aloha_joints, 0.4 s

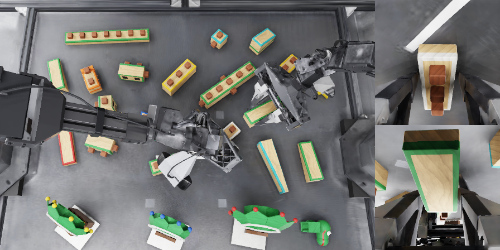R joints -36 -4 52 56 37 73, 89 -161 69, -25 53 -81, -90 -44 -2, 32. L joints -1 36 -6 19 44 127, 42 -78 13, 23 -28 -93, 76 65 -1, 41. Camera -156 -1 806, 29 0 -96, 0 -100 0
[-0.014, 0.634, -0.099, 0.340, 0.767, 2.211, 0.71, -0.635, -0.073, 0.908, 0.972, 0.638, 1.267, 0.56]

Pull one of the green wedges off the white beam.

[-0.023, 0.389, 0.037, 0.299, 0.922, 2.034, 1.00, -0.781, -0.008, 1.131, 1.405, 0.541, 0.745, 0.00]
